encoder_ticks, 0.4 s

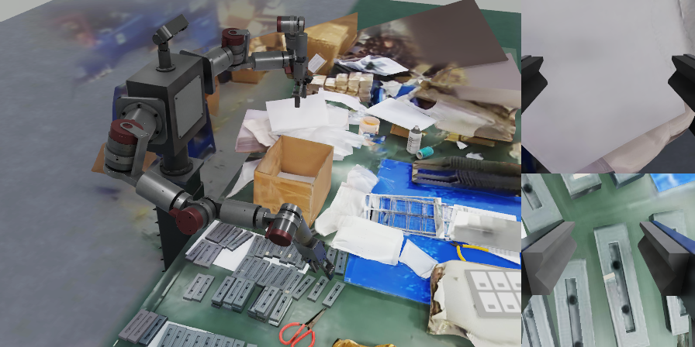R joints 164 -66 -94 -20 35 83 -73, 632 -298 39, 25 33 -91, 92 -38 11, 47. L joints 8 38 -53 -109 -102 130 -75, 323 464 244, 4 0 -100, -1 -100 0, 82. Camera 865 -1536 1285, -28 78 -56, 94 34 0
3919,1293,984,1815,2442,2995,1212,47,2138,2486,1450,808,893,3529,1192,82

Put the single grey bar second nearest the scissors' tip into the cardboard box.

3918,1291,983,1831,2443,2980,1202,46,2141,2481,1447,809,894,3530,1199,82
